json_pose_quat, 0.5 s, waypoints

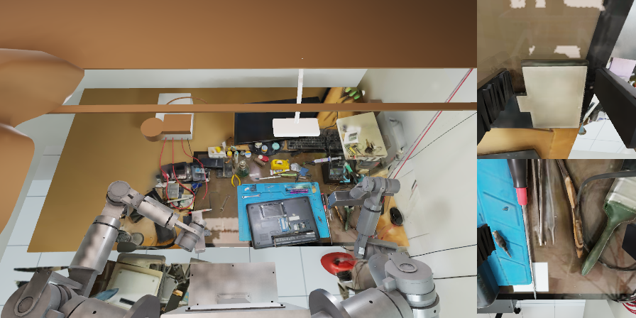R 409 -534 90, -1 -2 -100, 1 -100 2, 96. L 290 173 19, -2 14 -99, -99 -14 0, 62. Camera 69 5 1269, 46 -3 -89, -3 -100 2
{"right": {"position": [0.409, -0.534, 0.090], "rotation": [0.009, 1.000, 0.003, -0.004], "gripper": 0.096}, "left": {"position": [0.290, 0.173, 0.019], "rotation": [0.047, -0.754, 0.653, 0.055], "gripper": 0.062}}

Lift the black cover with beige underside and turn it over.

{"left": {"position": [0.289, 0.172, 0.010]}}
